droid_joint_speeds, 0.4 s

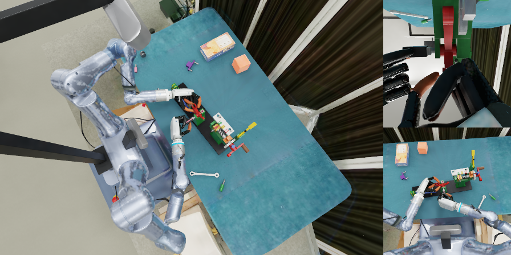R joints 2 -111 44 -104 128 19 -2, 312 5 122, 59 7 -80, -13 99 -1, 17, tips -34 96 110, -58 113 138, -43 77 79, -57 76 66, -73 78 56. L joints -56 -96 5 -109 43 91 -14, 367 36 159, 13 -99 -7, 99 13 0, 26, tips 13 94 119, 35 123 141, 30 83 80, 44 81 69, 59 84 56. Camera 197 -224 1051, 12 20 -97, 87 -50 0

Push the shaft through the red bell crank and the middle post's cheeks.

[0.03, 0.00, 0.03, 0.03, 0.01, 0.02, 0.01, 1.00, 0.000, 0.000, 0.000, 0.000, 0.000, 0.000, 0.000, 0.000, 0.000, 0.000, 0.000, 0.000, 0.000, 0.000, 0.000, 0.00, 0.00, 0.00, 0.00, 0.00, 0.00, 0.00, 0.69, 0.000, 0.000, 0.000, 0.000, 0.000, 0.000, 0.000, 0.000, 0.000, 0.000, 0.000, 0.000, 0.000, 0.000, 0.000]
